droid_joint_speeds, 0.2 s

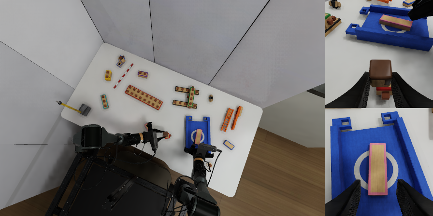R joints 0 85 -8 -11 -28 3, 269 -276 73, 69 13 -72, 20 -98 1, 44. L joints -63 114 -35 -8 -46 3, 229 -61 81, 51 -71 -49, -81 -58 0, 27. Camera 153 -96 1151, 20 10 -97, 42 -91 0

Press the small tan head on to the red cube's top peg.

[0.00, 0.00, 0.00, 0.00, 0.00, 0.00, 0.55, -0.02, 0.10, -0.03, -0.02, -0.07, 0.00, 1.00]
